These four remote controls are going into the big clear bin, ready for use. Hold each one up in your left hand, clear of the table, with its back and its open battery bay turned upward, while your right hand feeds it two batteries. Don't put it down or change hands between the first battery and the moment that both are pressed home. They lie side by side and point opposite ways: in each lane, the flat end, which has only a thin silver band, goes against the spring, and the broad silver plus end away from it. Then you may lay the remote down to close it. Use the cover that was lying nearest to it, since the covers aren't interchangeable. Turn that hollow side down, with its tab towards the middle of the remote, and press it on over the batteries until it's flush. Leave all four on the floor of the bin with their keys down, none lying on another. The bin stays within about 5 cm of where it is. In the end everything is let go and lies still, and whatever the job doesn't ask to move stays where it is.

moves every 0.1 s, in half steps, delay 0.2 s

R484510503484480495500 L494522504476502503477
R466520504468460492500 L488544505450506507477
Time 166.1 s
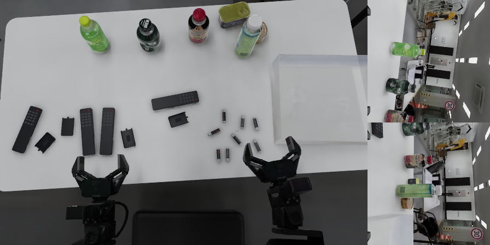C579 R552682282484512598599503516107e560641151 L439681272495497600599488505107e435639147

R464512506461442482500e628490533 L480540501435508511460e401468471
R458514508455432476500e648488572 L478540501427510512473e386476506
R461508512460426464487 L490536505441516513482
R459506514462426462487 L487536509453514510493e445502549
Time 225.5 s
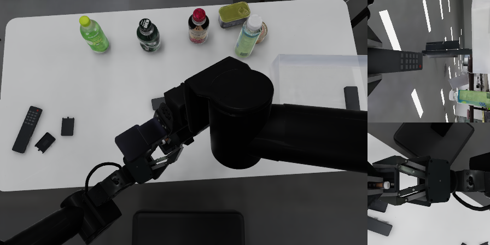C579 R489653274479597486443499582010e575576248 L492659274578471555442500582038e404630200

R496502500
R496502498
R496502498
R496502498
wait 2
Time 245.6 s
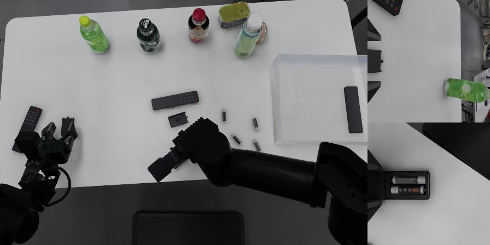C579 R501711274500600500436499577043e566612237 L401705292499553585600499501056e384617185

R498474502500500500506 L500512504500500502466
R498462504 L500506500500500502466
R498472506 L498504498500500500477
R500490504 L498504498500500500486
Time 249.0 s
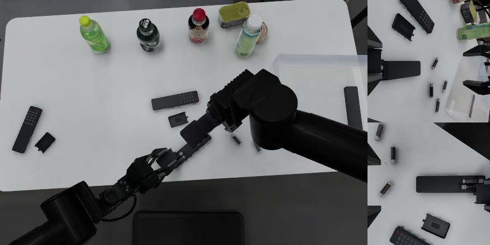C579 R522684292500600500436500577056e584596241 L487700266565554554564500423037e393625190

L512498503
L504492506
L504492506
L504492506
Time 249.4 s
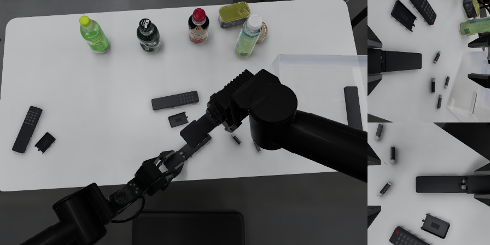C579 R522684292500600500436500577056e584596241 L491703265565554553564499423037e396628190

L504492506
L504494506
L502494504
L500496504
hold
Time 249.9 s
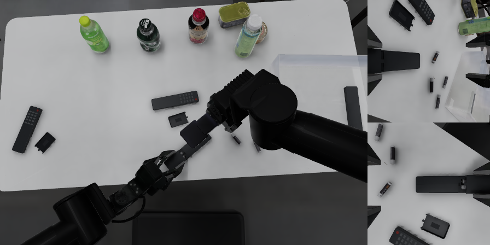C579 R522684292500600500436500577056e584596241 L491703266565553554564500423037e396628190

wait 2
L506506504
L512510509
L516510509
L512506505
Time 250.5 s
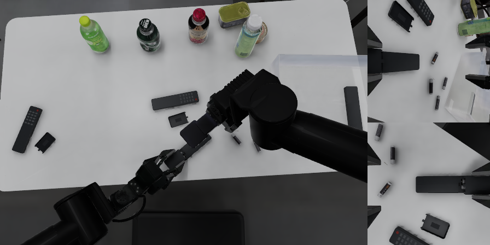C579 R522684292500600500436500577056e584596241 L491703267565553554564500423037e397629190

L506506500
L504508500
L504508498
L502506498
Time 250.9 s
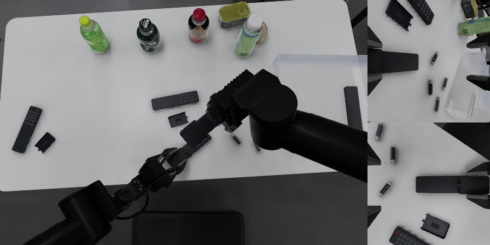C579 R522684292500600500436500577056e584596241 L493705268565553555564500423037e399630191

L500506496
L498508494
L500510492
L500512492
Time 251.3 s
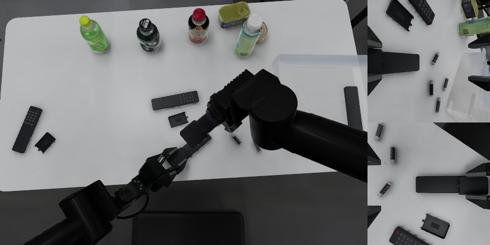C579 R522684292500600500436500577056e584596241 L493705268565553555564500423037e400630191

L500510492
L499510490
L499510490
L499510490
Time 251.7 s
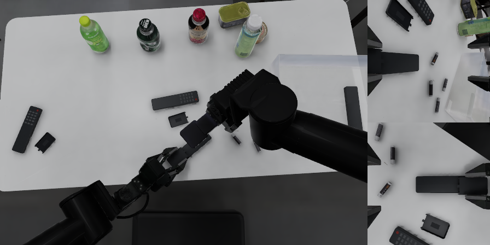C579 R522684292500600500436500577056e584596241 L493705268565552555564500423037e400630191

L499510490
L498510492
L498510492
L498510492
L496508496
L496506498
L498506498
L498506498
L498506498
L498506498
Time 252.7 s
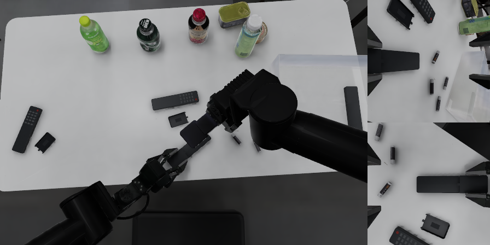C579 R522684292500600500436500577056e584596241 L493706267566552555564500423037e400630190

hold
hold
L500498500500498500514
L498498500500498500510
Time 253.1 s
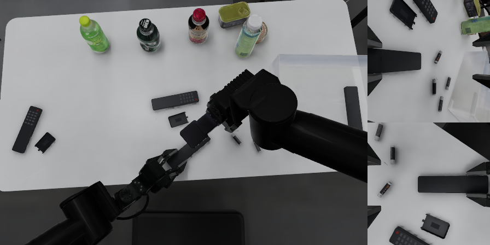C579 R522684292500600500436500577056e584596241 L493707267565553554564500423037e400630190

L502488500500500498515
L502474506502500496509
R475510479 L484442509504500496506
R450518457 L461416514
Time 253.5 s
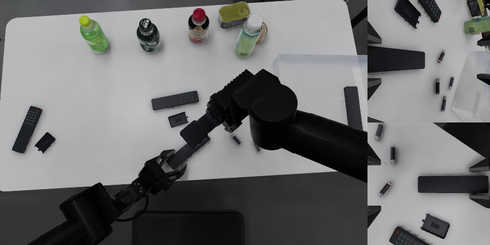C579 R522684292500600500436500577056e584596241 L492707265565554554564499423051e398629190

R421530432 L417418520504496498500
R414536423 L385434520504494500500
R408540415 L363466517504490502500
R408540415 L361486517504484500500
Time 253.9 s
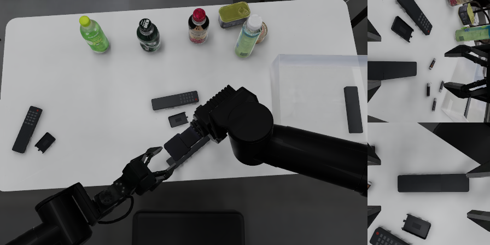C579 R511687283500600501437499577056e579600241 L481695266564554555565499424054e389621188

R420552426 L357500513500480500500
R429566436 L357500513500478500500
R464572462 L359498515502476500500e475464471
R487572481e471544472 L361500513502476500500e481470473
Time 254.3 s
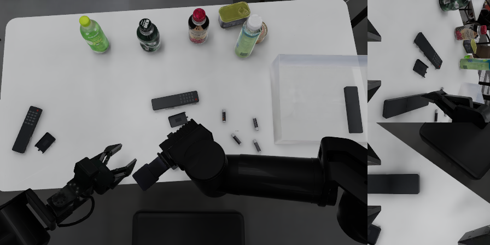C579 R491698267499600501436499577056e566609239 L448694269556554563575499434054e378608182

R504544496e489530479 L359500511502474500500
R500516492 L359500511502474500500
L361498515502476500500
L363498515502476502500
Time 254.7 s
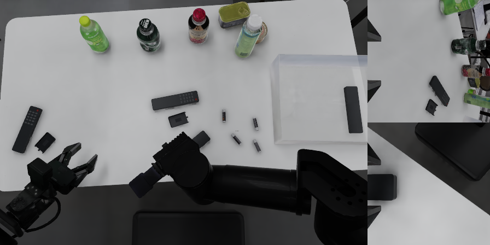C579 R490707264500600500436500577056e561615236 L423695271545554571585499447054e374603178

L363496517504478502500
L363496517504480500500
L365496517504480500500
L373496517504482500500
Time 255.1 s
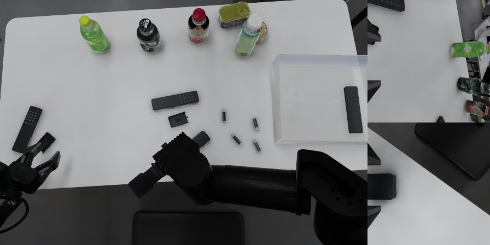C579 R490707264500600500436500577056e561615236 L393697272532554578592500462054e373601177

L397494517504490500500
L419490522506496498500
L459486522506498498500
L489486519506498500500
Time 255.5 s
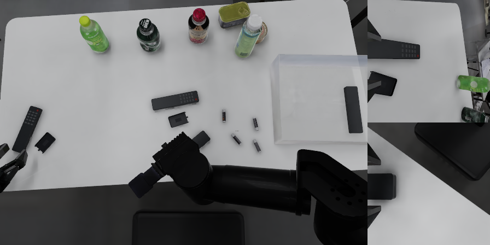C579 R490707264500600500436500577056e561615236 L367699272525555580595499470054e375604177

L505486516
L505488514
L505488514
L505488514
L503490510
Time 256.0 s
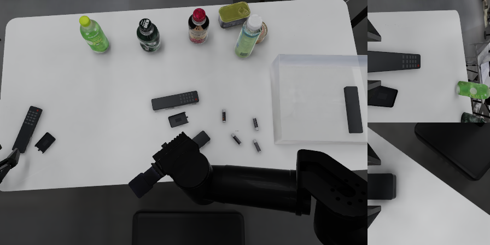C579 R490707264500600500436500577056e561615236 L365698273524554580596500471054e376605178

L504494506
L502496504
hold
hold
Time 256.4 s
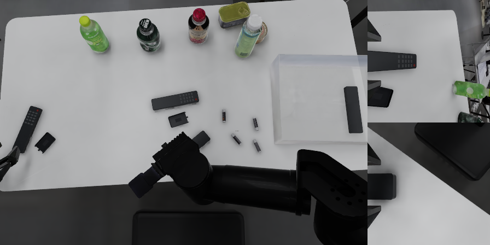C579 R490707264500600500436500577056e562615236 L365697275525553581596500471054e376605178

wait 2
R509500511483500519500
R521502519468500538500
R542504540464506544500
R536504534462506546500
R531510530474506531500
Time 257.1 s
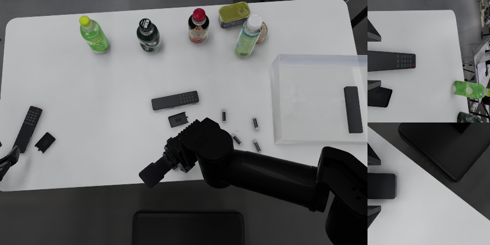C579 R491707266481597483434500575056e567615235 L366697275525553581596500471054e376605178

R531518526485504515500
R508508508494500508464
R504504506498502502464
R498500500500500502476
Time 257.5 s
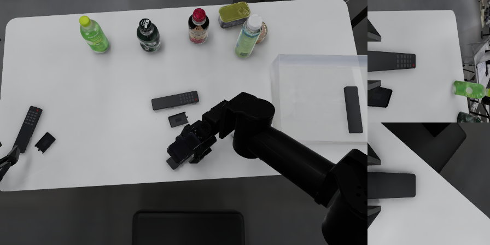C579 R496709270462587468436500577050e567617234 L365697275525553581596500471054e376605178

R500500500500500500484
R500500498500500500483
R500500500500500500483
hold
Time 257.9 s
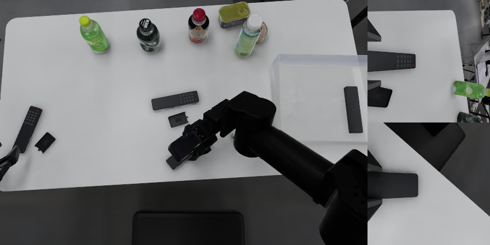C579 R496709271462587468436500577038e566617234 L365697275525553581596500471054e376605178

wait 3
R522470507
R545440512
R569412528502518500490
R574396532502536500490
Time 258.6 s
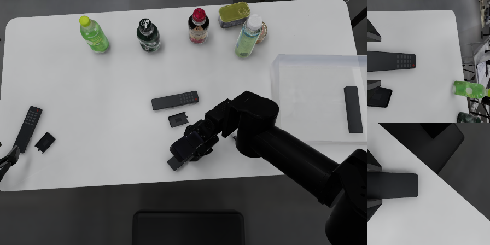C579 R499706270462586467436501577038e571616233 L365697275525553581596500471054e376605178

R586396535502554500490
R592402535504566502490
R610428536504574500490
R622452536502580500490
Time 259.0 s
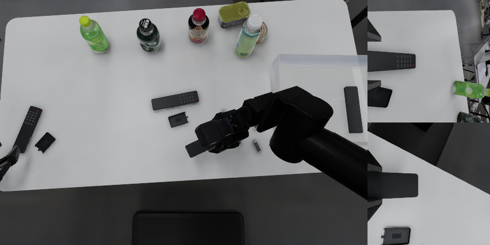C579 R516687277454587481463501593038e595607228 L365697275525553581596500471054e376605178

R628476535500584500490e568492419
R630490537500586500490e550502424
R626500533498588502490
R628500533498588500490
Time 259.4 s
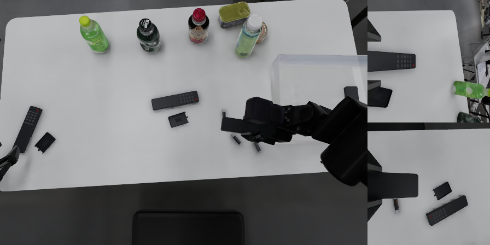C579 R541678286452587512524499597038e612602213 L365697275525553581596500471054e376605178

R632498535500586498490
R634498537500586500490
R638502537500584500490
R638502537500578500490
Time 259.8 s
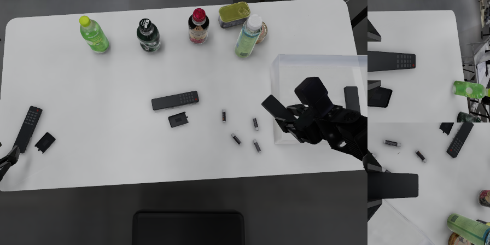C579 R567678294469586539578500562038e618603203 L365697275525553581596500471054e376605178

R632504537500568502490
R630504537500562502490e480532501
R618530536500538500490e477526513
R605558531500516504490
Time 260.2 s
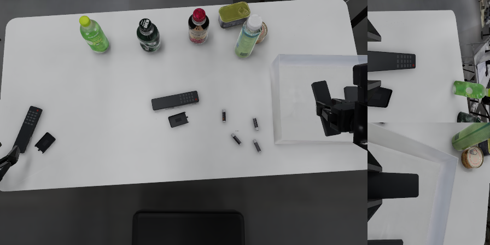C579 R596678302494587550599499513038e617607200 L365697275525553581596500471054e376605178

R567588520500506502490
R531608512
R500602500
R496576498
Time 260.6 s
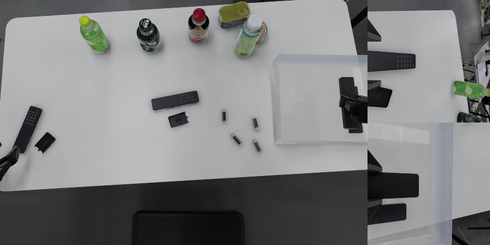C579 R615692307500586551600500500038e613611203 L365697275525553581596500471054e376605178

R496548504
R496536502
R498516504
R496504504
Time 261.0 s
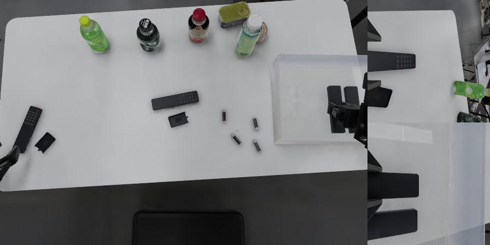C579 R615707307500587550600500500038e607616207 L365697275525553581596500471054e376605178

R496498506
R496498504
R498498502
R498498502
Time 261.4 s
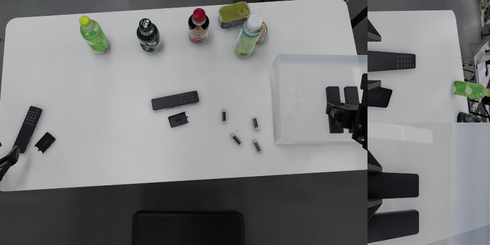C579 R615708307500587550600500500038e605617208 L365697275525553581596500471054e376605178

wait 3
R500498502500500500514
R500500502500500500510
R500500500500500500507
hold
hold
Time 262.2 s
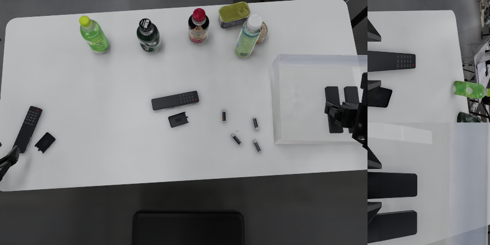C579 R615708307500586550600500500047e606616207 L365697275525553581596500471054e376605178

hold
R500464492
R501426488
R503388488
R497374482
R467394486498490498500
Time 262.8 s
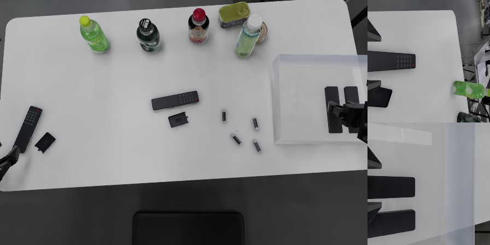C579 R614695305499587550600501500047e611613203 L365697275525553581596500471054e376605178

R442422489496480498500
R420458496492454498500
R422476502490434495500
R418490500486420493500
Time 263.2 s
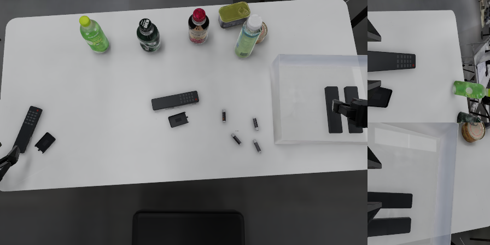C579 R603679302491589546598501518047e616606202 L365697275525553581596500471054e376605178

R418494500485414489500
R422494502487414485494
R422494504489414485494
R428498500491412484492
